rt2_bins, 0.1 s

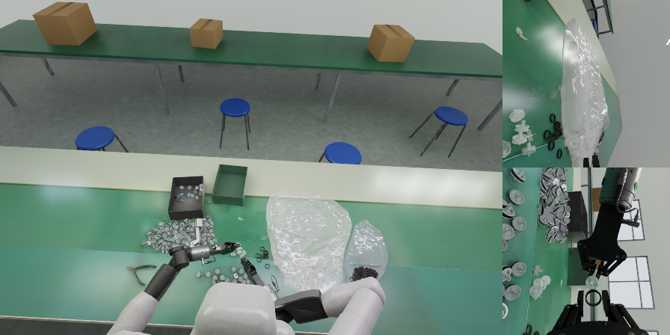R 376 12 132, 81 58 -9, 13 -2 99, 24. L 448 45 129, 36 -88 -30, 0 -33 95, 4. Camera -80 1 1202, 69 0 -72, 4 -100 3

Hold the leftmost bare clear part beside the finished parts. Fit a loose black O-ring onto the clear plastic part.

0 130 129 129 127 122 130 255 126 127 129 126 133 130 255
